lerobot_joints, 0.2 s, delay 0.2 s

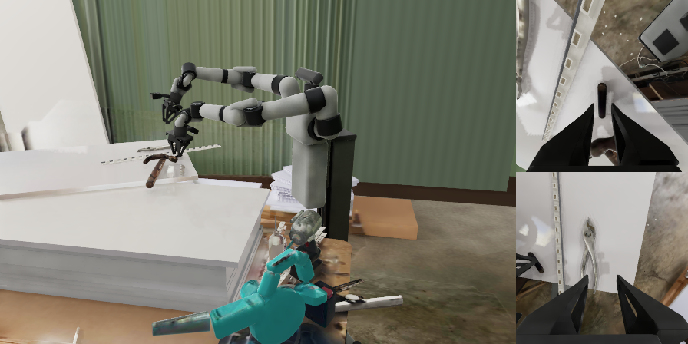R joints -68 70 -40 -77 50 70 -37, 483 -484 340, 43 4 -90, 11 -99 1, 44. L joints -77 -26 -63 -46 -19 11 -74, 478 -282 241, 15 -16 -98, -62 75 -22, 26. Camera 826 1701 880, -32 -88 -34, -94 34 0
{"right_j1.pos": -68.1, "right_j2.pos": 70.2, "right_j3.pos": -39.6, "right_j4.pos": -76.5, "right_j5.pos": 50.3, "right_j6.pos": 70.2, "right_j7.pos": -37.3, "right_grip.pos": 49, "left_j1.pos": -76.7, "left_j2.pos": -26.1, "left_j3.pos": -62.8, "left_j4.pos": -46.3, "left_j5.pos": -19.0, "left_j6.pos": 11.0, "left_j7.pos": -74.4, "left_grip.pos": 29}

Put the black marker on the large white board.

{"right_j1.pos": -68.1, "right_j2.pos": 70.2, "right_j3.pos": -39.6, "right_j4.pos": -76.5, "right_j5.pos": 50.3, "right_j6.pos": 70.2, "right_j7.pos": -37.3, "right_grip.pos": 50, "left_j1.pos": -79.2, "left_j2.pos": -25.1, "left_j3.pos": -60.8, "left_j4.pos": -47.3, "left_j5.pos": -18.1, "left_j6.pos": 10.9, "left_j7.pos": -76.5, "left_grip.pos": 32}
